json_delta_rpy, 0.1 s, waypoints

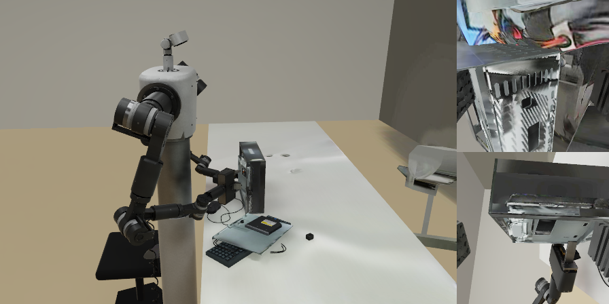R 291 69 236, 45 89 -5, 3 -7 -100, 79. L 291 326 120, 89 -45 0, 45 89 2, 80. Camera 425 -1715 1031, -9 93 -34, 99 10 0

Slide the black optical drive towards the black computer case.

{"right": {"position": {"x": 0.5, "y": -0.8, "z": -0.8}, "rotation": {"roll": -0.4, "pitch": -0.1, "yaw": -0.1}, "grip": 1.00}, "left": {"position": {"x": -3.9, "y": 8.5, "z": -1.7}, "rotation": {"roll": -0.4, "pitch": 0.4, "yaw": 8.7}}}
